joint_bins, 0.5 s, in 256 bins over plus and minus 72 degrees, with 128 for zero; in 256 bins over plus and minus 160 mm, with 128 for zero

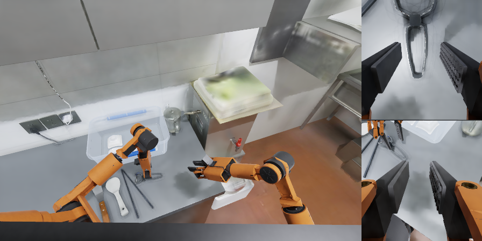R joints 114 -81 -111 -108 36 84 -18, 407 -50 198, 44 56 -70, 78 -62 0, 25. L joints -109 -100 133 -82 -6 103 -142, 457 162 45, 0 0 -100, 99 12 0, 48. Torso joints 36. Base. Camera 53 -3 846, 69 1 -73, 1 -100 0

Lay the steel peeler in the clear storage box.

128 128 128 128 128 128 128 93 129 130 131 134 126 120 126 175 128 128 128 128
